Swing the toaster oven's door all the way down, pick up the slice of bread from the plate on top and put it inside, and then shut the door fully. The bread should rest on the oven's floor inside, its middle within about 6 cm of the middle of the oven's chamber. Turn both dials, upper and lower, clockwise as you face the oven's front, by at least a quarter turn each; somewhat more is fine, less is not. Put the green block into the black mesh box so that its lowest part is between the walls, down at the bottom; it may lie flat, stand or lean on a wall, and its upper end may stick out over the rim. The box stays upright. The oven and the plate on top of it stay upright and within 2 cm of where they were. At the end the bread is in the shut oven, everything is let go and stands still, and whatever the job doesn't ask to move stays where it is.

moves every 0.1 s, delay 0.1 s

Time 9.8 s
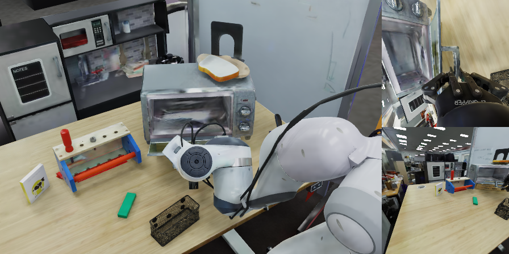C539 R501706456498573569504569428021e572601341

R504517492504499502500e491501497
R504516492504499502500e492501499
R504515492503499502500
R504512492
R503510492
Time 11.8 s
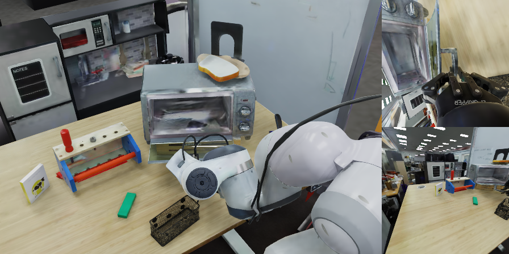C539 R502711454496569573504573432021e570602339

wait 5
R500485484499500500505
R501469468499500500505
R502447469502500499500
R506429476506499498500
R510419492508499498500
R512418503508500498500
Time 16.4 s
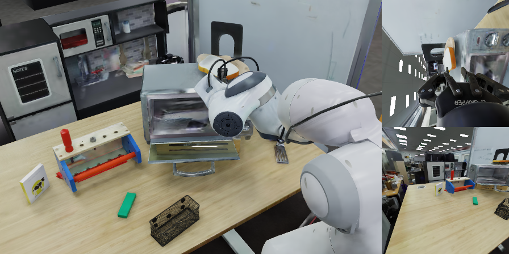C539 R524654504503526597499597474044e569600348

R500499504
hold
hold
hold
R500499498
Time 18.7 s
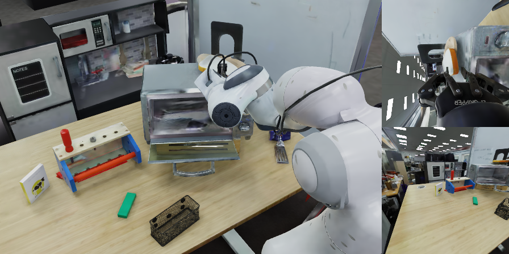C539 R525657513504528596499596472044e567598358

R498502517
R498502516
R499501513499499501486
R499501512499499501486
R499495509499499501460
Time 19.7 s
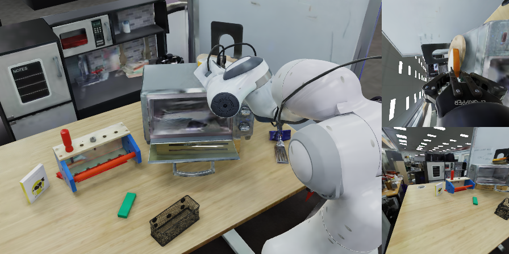C539 R524652518504528596497596472016e567598360

R501463489498498499484
R502473491499498498484
R503488494
R504499497498499498490
R503503498497499498490
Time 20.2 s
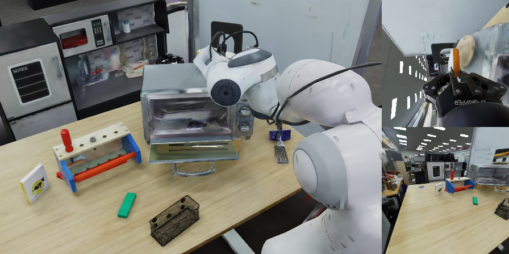C539 R524642515503527596497596473016e568598356

R503503498497499499490
R503502499
R502501499
hold
hold
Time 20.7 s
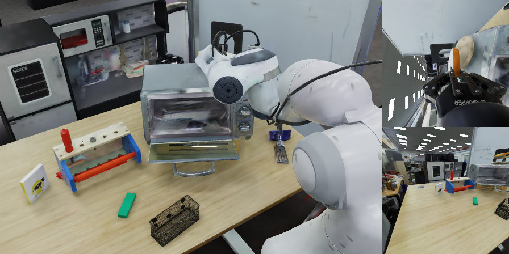C539 R525642515503530595498596470016e568598356

hold
hold
hold
R490499488501502500490
R479499478501503500490
R470498468501504499490
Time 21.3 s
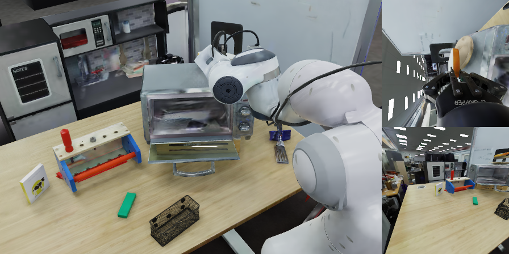C539 R523643514503530595498595470016e567599354

R475497472501504499490
R476497470501505498490
R478497469501506499490
R474497466501506499490
R479498472502505499490
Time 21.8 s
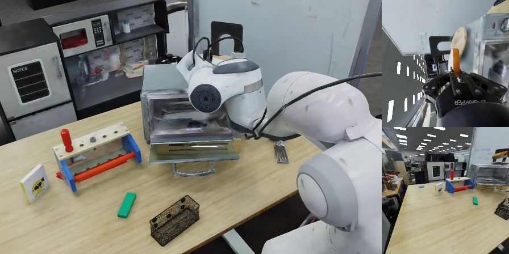C539 R511642503507530595497595470016e567600348

R478497471502505499490
R477497471502506499490
R473497467501506499490
R477497473501505499490
R477496472501505499490
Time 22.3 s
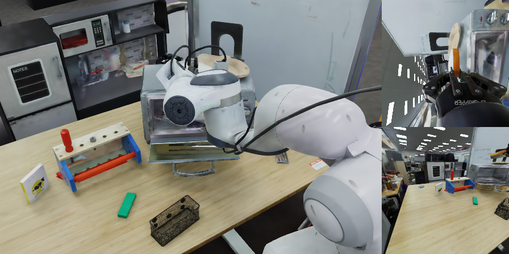C539 R501642492511530595496596471016e567601343

R477495472501506499490
R472495468501506499490
R476494474502505499490
R473491474502504499490
R472490474502505500490
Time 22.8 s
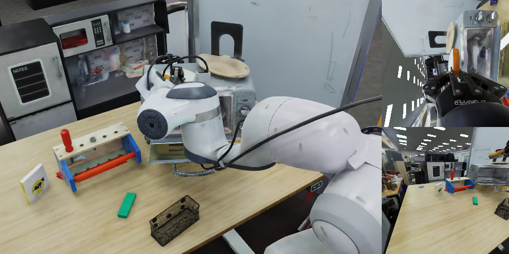C539 R492643480516529594496596471016e567602340

R467490471502506501490
R471491478501505501490
R469497478501505501490
R468502478501506502490
R464507474501508502490
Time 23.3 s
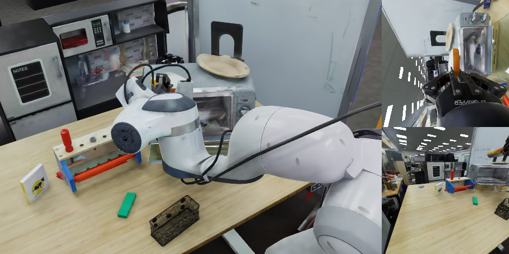C539 R484642470521528594497596473016e565602340

R468505481501506503490
R472515485501507503490
R477525490501508504490
R478534490501509504490
R480526494501507504490
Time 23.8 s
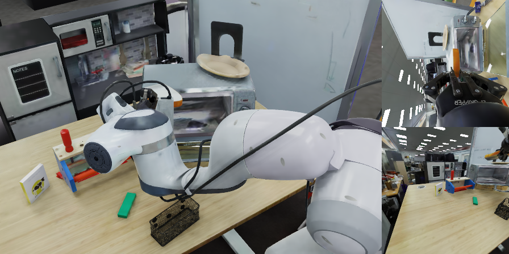C539 R477650461528527592496596473016e560601346

R484527500502506504490
R488529505503507504490
R490535507504507504490
R489528507503506503490
R491529512503505504490
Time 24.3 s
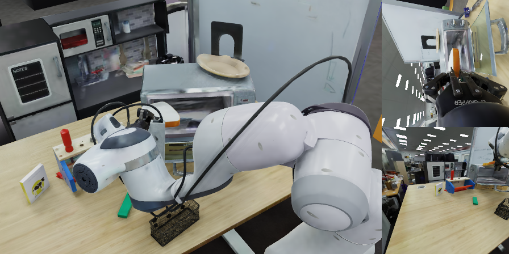C539 R475665459535528590494596472016e555600357

R493530517504505504490
R496534521504506504490
R494526517504505504490
R497524524503504504490
R499519531503503504490
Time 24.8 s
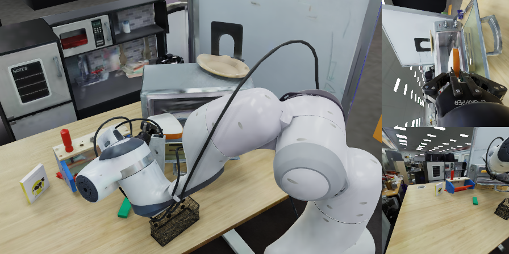C539 R477678464539528588492596473016e550601369

R503518538504503504490
R502512532504502503490
R503511535504501504490
R503508538504500504490
R505507544504500504490
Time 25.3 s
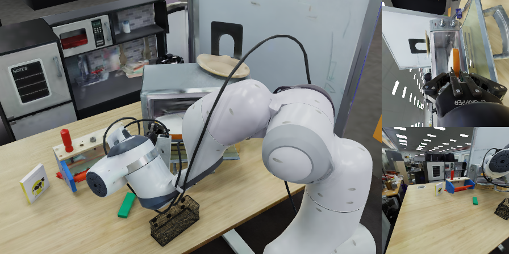C539 R482684475542527587492596474016e549602378

R503505538503500504490
R504507539503499504490
R503507541503499504490
R505508546503499504490
R502506538503499504490
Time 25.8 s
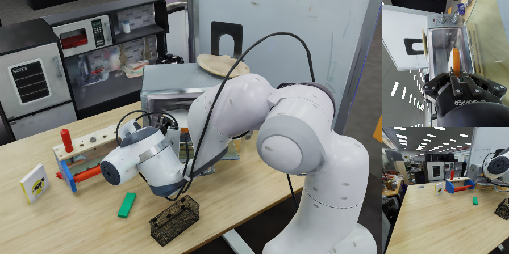C539 R489687488542527587492596474016e549604383

R502507540503499504490
R502508542503499504490
R503508543504499504490
R502507540503499504490
R500508536503499505490
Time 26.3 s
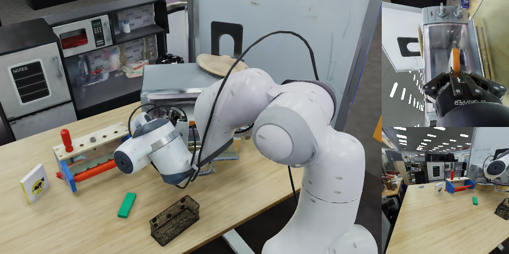C539 R495691500543527586492596474016e550605389

R497507531503499505490
R494505524504499504490
R493504521504498504490
R492504519504498504490
R492503519503498504490
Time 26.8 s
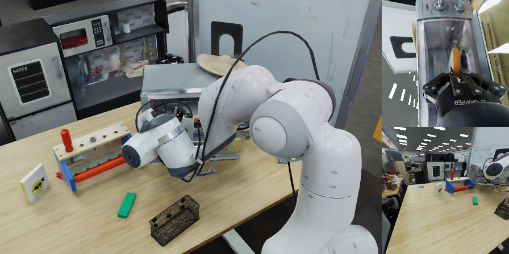C539 R498693507542527586492596474016e551607394

R492502517503499504490
R492502517503499504490
R492502517504499503490
R492502517504499503490
R492502516504499503490
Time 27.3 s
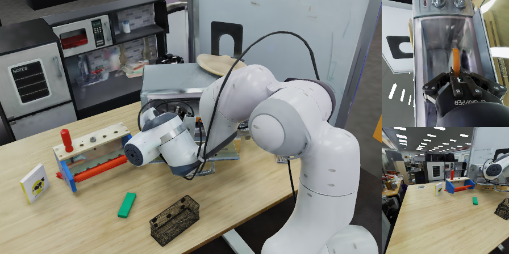C539 R499695509542527586492596474016e551607396

R491502515503499504490
R491501513503499504490
R490501512503499504490
R490501511503498503490
R490501510503498503490
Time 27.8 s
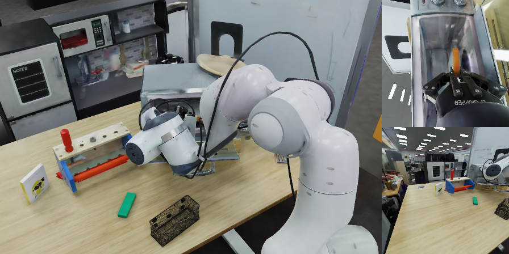C539 R499695511542528586491596474016e551608397

R490501510503498503490
R490500510503499503490
R492500509503499503490
R494500506502500502490
R496500503
R497499500
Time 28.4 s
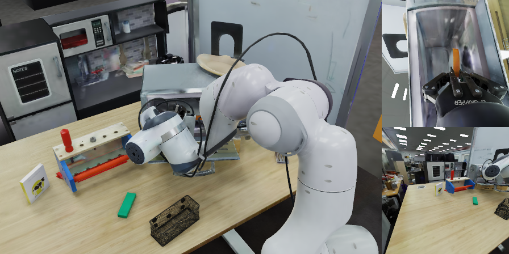C539 R497696513541527587489596476016e551609399

R498498498
R500498498
R501498498
R503498498
R503498498
